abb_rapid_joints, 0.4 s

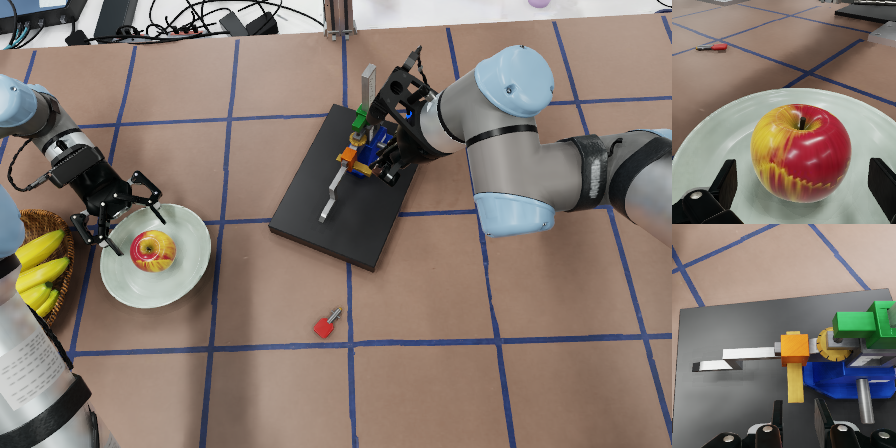R joints 97 -73 110 -146 -67 -49, 582 -65 145, 25 42 -87, 86 -51 0, 25. L joints -67 -138 -75 -122 74 172, 498 359 49, -70 -59 -40, -65 76 0, 89. Camera 171 -20 808, 41 4 -91, -2 -100 -5
T_ROB_R: MoveAbsJ [96.7,-73.5,110.1,-145.7,-67.3,-49.0], vmax, fine, tool0;
T_ROB_R: g_MoveTo 25.4;
T_ROB_L: MoveAbsJ [-67.0,-138.3,-75.0,-121.6,74.4,172.1], vmax, fine, tool0;
T_ROB_L: g_MoveTo 88.6;

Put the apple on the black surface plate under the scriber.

T_ROB_R: g_MoveTo 25.3;
T_ROB_L: MoveAbsJ [-67.7,-136.3,-80.9,-117.5,73.7,171.7], vmax, fine, tool0;
T_ROB_L: g_MoveTo 88.3;
